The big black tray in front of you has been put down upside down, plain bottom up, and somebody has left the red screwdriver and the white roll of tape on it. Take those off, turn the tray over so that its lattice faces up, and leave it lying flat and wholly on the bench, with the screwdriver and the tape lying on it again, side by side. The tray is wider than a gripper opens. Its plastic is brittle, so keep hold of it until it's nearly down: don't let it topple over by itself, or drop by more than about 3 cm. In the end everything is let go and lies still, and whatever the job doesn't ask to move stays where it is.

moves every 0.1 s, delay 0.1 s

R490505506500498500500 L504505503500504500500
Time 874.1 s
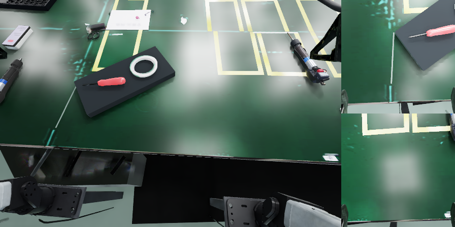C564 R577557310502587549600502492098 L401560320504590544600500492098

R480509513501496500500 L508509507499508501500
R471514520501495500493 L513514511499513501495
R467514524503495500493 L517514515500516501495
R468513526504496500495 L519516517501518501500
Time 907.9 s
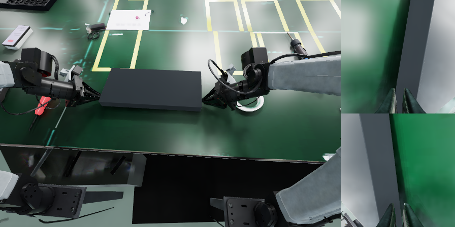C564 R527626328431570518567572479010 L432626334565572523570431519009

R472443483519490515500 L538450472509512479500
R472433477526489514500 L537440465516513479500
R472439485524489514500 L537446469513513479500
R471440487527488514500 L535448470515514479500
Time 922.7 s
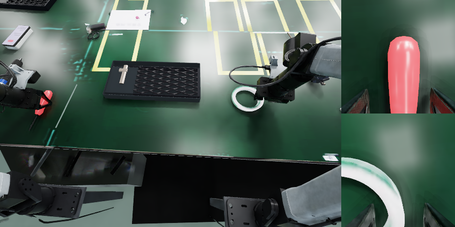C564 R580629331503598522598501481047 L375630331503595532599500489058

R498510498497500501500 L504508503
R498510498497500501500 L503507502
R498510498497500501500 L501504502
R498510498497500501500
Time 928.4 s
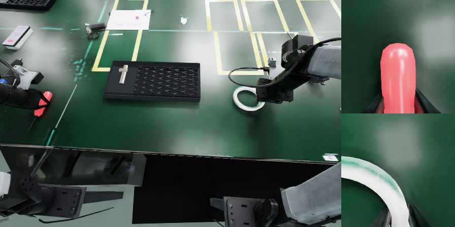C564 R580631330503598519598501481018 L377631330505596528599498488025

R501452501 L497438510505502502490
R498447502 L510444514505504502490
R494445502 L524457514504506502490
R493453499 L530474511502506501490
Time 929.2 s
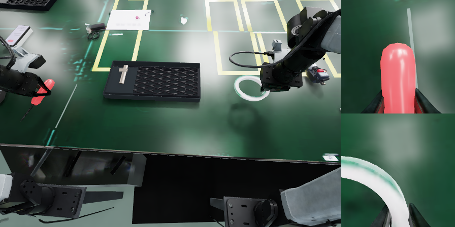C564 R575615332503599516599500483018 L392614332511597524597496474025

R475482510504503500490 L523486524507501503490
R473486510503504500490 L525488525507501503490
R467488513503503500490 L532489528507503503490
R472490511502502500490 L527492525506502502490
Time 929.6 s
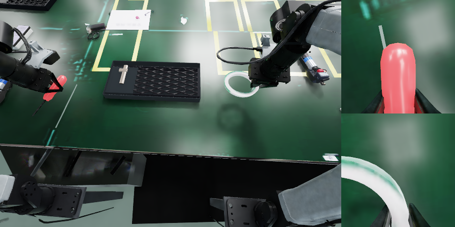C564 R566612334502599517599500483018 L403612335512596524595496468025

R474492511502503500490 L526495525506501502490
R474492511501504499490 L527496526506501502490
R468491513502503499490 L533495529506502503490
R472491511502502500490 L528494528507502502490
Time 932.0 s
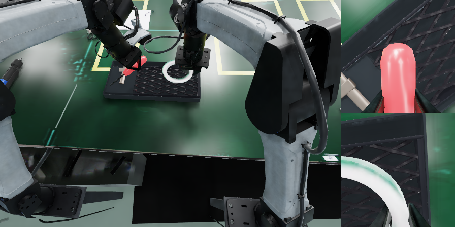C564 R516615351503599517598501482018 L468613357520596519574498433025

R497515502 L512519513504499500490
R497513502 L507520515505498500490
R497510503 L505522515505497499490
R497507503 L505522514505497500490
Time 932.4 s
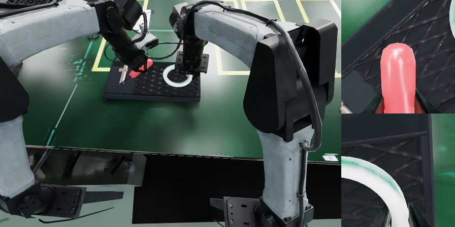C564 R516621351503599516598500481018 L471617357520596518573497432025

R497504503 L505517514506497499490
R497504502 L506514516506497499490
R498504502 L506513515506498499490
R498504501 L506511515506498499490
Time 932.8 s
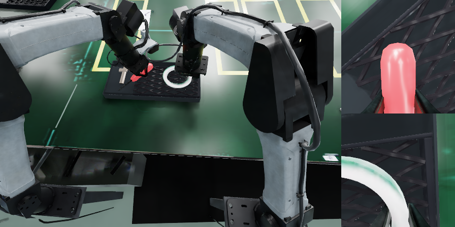C564 R516623351503599517598500481018 L471622357520596517573497432025

R498505501 L505512514506498499490
R498505501 L504514513506498499490
R498505501 L504513513505498500490
R498504501 L505510513505498500490
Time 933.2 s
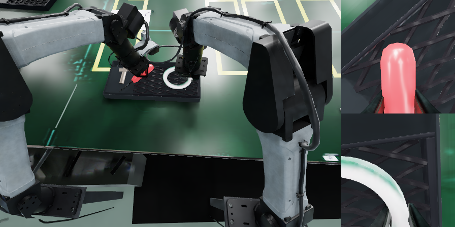C564 R516624351503599517598500481018 L471624357520596518573497432025

R498504501 L505506514506498499490
R498504501 L505504514506498499490
R498504501 L505504514506498499490
R498504501 L505504514506498499490
R498504501 L505504514506498499490
R498504501 L505504514506498499490
R498504501 L505504514506498499490
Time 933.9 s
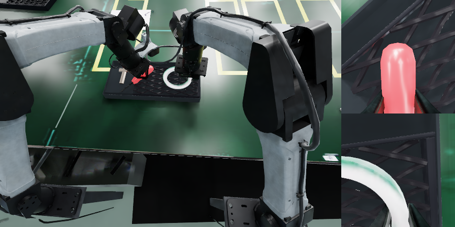C564 R516624351503599517598500481018 L471625357520596518573497432025

R498504501 L505503511505498499490
R498504501 L503503507503499499490
R498504501 L503503506
R498504501 L503503506
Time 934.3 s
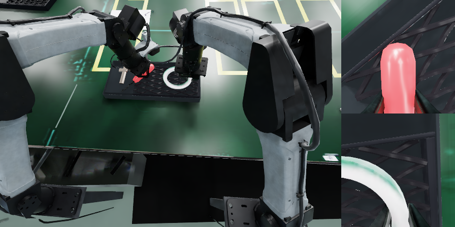C564 R516624351503599517598500481018 L472625359520596520574499433025

R498504501 L503503506
R498500501 L503500506
R498497501 L503498506
R498497501501500499532 L503498506503500499534
R498497501501500499532 L503498506503500499534
R498497501502500499522 L501498508503499500522
R498497501 L496499511504498500500
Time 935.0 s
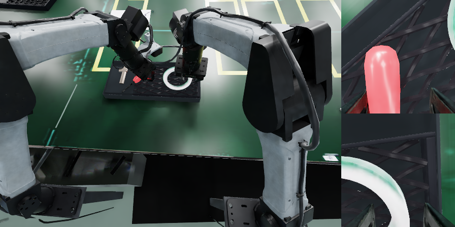C564 R516624351503599517598500481047 L475625358521596520573498432057

R498497501 L495499507
R498497501 L495499504
R498484500 L494486502
R498470500 L494472502
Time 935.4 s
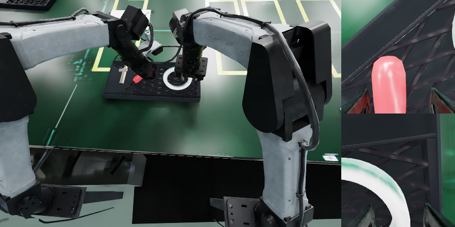C564 R516624351503598517598500481047 L475625360522595523573500432058

R502452498 L491454500
R505438496 L488438499
R521440483504499499500 L471439487500493500500
R537442471506498498500 L455442475501488500500
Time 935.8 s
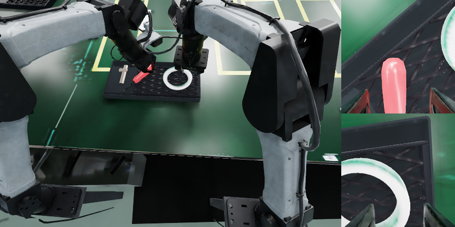C564 R515615352502598519598501481047 L475616361522595524574500433058

R543447466507497498500 L449446469502485499500
R541451477510498499500 L454452474503486499500
R533461487510498499500 L464461482504488499500
R523473490508497499500 L472473485502490499500
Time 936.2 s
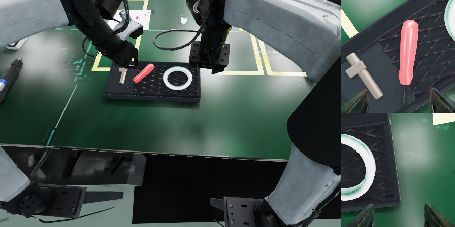C564 R527602342503598521598501482047 L462603353519594527582500442058

R518478492507497499500 L475479486501492500500
R515479494507497499500 L478479488501493499500
R514477495507498500500 L480478489502494499500
R513477497507498500500 L482478490502494499500
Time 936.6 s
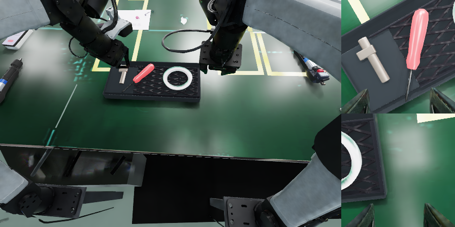C564 R532599338504597523599500484047 L456600351517594529585500448058

R511479497507499500500 L484479490502495499500
R510480497507499500500 L485481491502496500500
R509481497506499500500 L484482490502496500500
R510480497507499500500 L484481491502496500500
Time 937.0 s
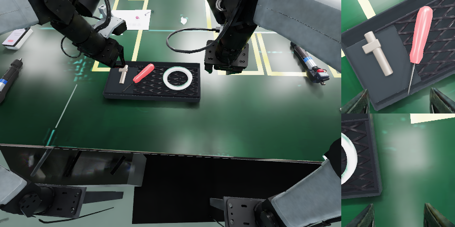C564 R534597337504597525599500485047 L454598349517594530587500451058

R509481498506499500500 L486482491502496500500
R507483498506499500500 L488483493502497499500
R505484500505499500500 L490485493
R504486500505500500500 L491486494
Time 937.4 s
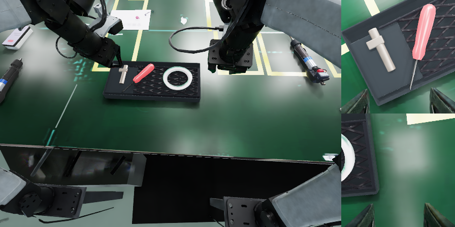C564 R536596336503596526599500485047 L452597348516594531588501453058

R504485500505500500500 L493486495
R503485500505500500500 L493486495
R504486500505500500500 L493486495
R504485501505500500500 L493486495
R503486500505500500500 L493486495
R503485500505500500500 L493486495
R503485501505500500500 L494487495
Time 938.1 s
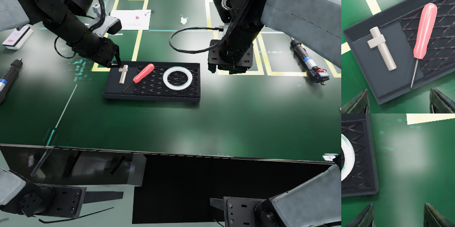C564 R536596336503596526599500486047 L451596348516594531588501453058

R503485501505500500500 L496492496
R503485500505500500500 L499498497
R504485501505500500500 L500502498
R503485501505500500500 L500502499
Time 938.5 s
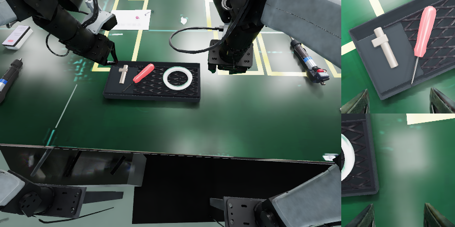C564 R536596336503596526599500486047 L450593347516593533589501454058

R504485501505500500500 L500502499
R504485501505500500500
R504485500505500500500
R503485500505500500500
R504485500505500500500
R504485501505500500500
R503485500505500500500
R503485500505500500500
R504485501505500500500
R504485501505500500500
R503486501505500500500
R503485500505500500500
R504485501505500500500
R504485501505500500500
R504485501505500500500
R503485501505500500500
R503485500505500500500
R503487501505500500500
R503489501504500500500
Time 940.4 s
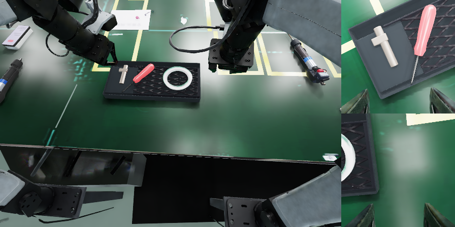C564 R536595336503596527599501486047 L450593347516593533589501454058

R503490501504500500500
R503491500503500500500
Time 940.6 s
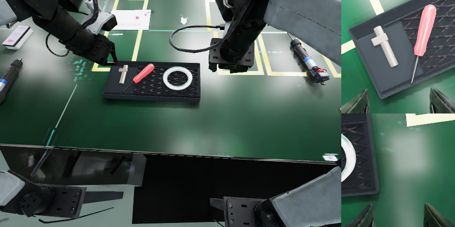C564 R536595336503596528599501486047 L450593347516593533589501454058

done
